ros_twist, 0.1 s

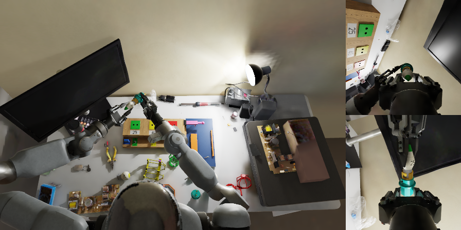R 613 79 234, 84 54 2, 15 -27 95, 34. L 552 127 257, 76 -58 -31, 61 45 65, 31. Camera -20 -39 1305, 44 -3 -90, -2 -100 2

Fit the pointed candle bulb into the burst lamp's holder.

right_twist: {linear: {x: 0.000, y: 0.000, z: 0.000}, angular: {x: 0.00, y: 0.00, z: 0.00}}
right_gripper: {position: 0.000}
left_twist: {linear: {x: -0.013, y: 0.012, z: 0.007}, angular: {x: -0.07, y: 0.02, z: 0.02}}
left_gripper: {position: 0.000}
